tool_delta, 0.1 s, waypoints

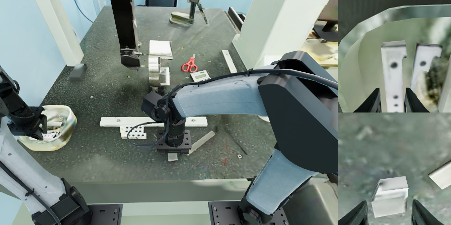R 23 526 271, 1 100 -2, 100 -1 2, 43. L -435 511 329, 2 100 -2, 3 2 100, 26. Camera 559, 2 76 65, 100 -2 0

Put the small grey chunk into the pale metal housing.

R503520462501501500499 L470496447498501500522
